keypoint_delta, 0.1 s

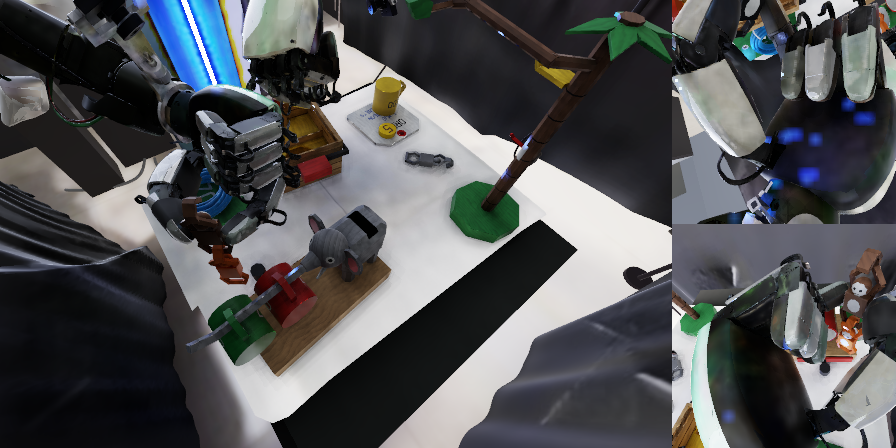R -104 226 131, -2 17 -98, -100 -5 1, 19, tips 15 94 76, 16 48 80, 15 73 13, 34 72 4, 50 73 -9. L -35 273 392, -24 93 29, -26 23 -94, 19, tips 36 -98 66, 34 -50 68, 19 -73 9, 32 -72 -5, 47 -70 -19. Camera 402, 2 85 52, 100 -2 0

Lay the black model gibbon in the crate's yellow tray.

R500500500480499500519501499t500500500 L495509495491490529477495493t500500500
